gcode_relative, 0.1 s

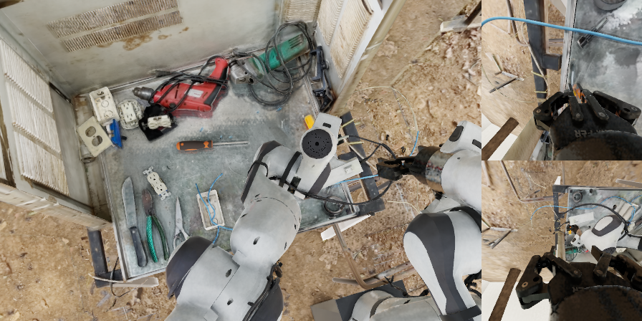R 345 -358 394, 45 1 -89, -3 100 0, 88. L 501 -309 28, 20 -28 -94, -11 95 -31, 17. Camera 178 42 1255, 28 -8 -96, -27 -96 0

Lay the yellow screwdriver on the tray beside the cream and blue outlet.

T2 G91 G1 X0.2 Y-0.2 Z-1.8 A0.0 B0.0 C0.0 S16.8
